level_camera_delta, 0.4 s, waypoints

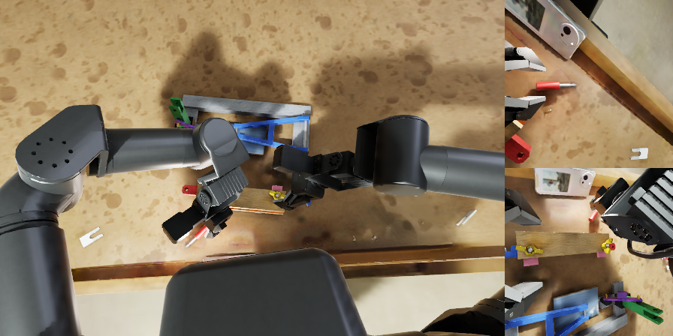R 66 702 181, -57 82 7, 14 2 99, 79. L -123 775 93, -31 91 -26, -66 0 75, 38. Camera 848, 0 95 31, 100 0 0

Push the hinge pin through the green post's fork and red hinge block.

R502521497505495519501 L500500500500499500501
